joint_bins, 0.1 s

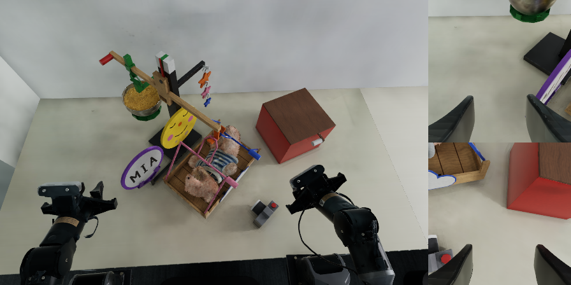R joints 6 42 -34 3 45 -28, 215 -276 231, 65 5 -76, 39 -88 28, 50. L joints 0 32 -32 0 36 -1, 226 296 272, 83 1 -56, 0 -100 -1, 40. Camera -3 4 895, 48 -5 -88, -7 -100 2

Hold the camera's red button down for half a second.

124 122 129 128 123 144 129 128 128 128 128 128 128 103
